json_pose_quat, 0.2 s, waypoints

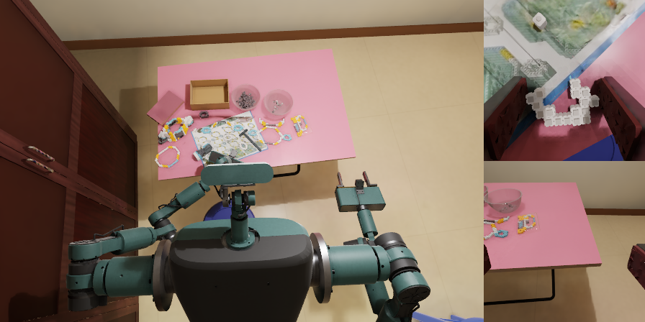R 319 -426 209, 93 -2 -36, -1 -100 2, 86. L 465 23 15, 33 -15 -93, -43 -90 -1, 43. Camera -6 -9 1357, 33 -1 -94, -5 -100 -1
{"right": {"position": [0.319, -0.426, 0.209], "rotation": [0.011, 0.826, -0.001, 0.563], "gripper": 0.086}, "left": {"position": [0.465, 0.023, 0.015], "rotation": [0.035, 0.959, -0.217, 0.182], "gripper": 0.043}}

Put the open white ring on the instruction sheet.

{"right": {"position": [0.319, -0.425, 0.210], "rotation": [0.010, 0.826, -0.001, 0.564]}, "left": {"position": [0.464, 0.024, 0.029], "rotation": [0.033, 0.959, -0.216, 0.181], "gripper": 0.000}}
